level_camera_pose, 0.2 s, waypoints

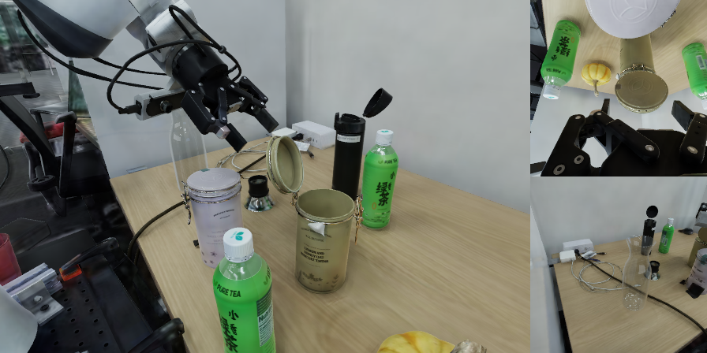R -15 150 433, 63 68 -38, 52 0 85, 88. Camera 394, -2 44 90, 100 5 0
R496538358563568462552500585088

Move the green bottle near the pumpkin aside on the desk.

R494525353555574462560496580074
